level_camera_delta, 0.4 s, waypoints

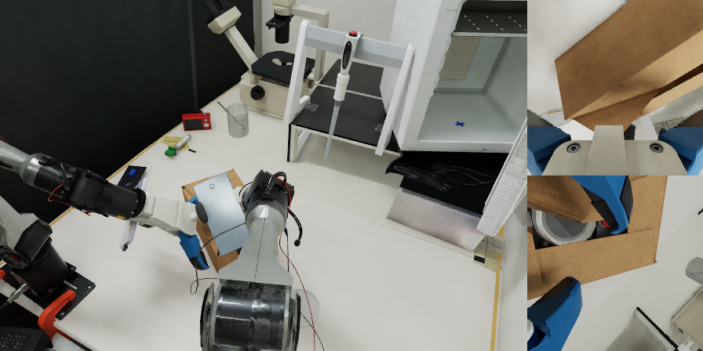R -33 688 602, -17 82 55, -40 -56 72, 44. L -119 704 559, 63 74 24, 4 -34 94, 0. Camera 820, 0 69 72, 100 1 0

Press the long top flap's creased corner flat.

R498505500499499501501 L532490500498496488500
